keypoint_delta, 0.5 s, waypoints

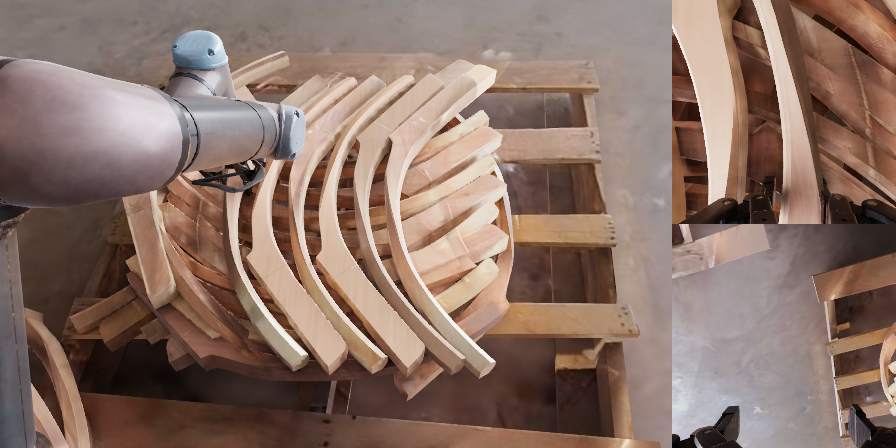R 488 436 190, 19 88 43, -93 2 37, 87. L -243 871 748, -1 100 0, -99 -1 10, 35. Camera 1077, -5 80 60, 100 7 0

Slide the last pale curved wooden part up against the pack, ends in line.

L500455500483501503518501499
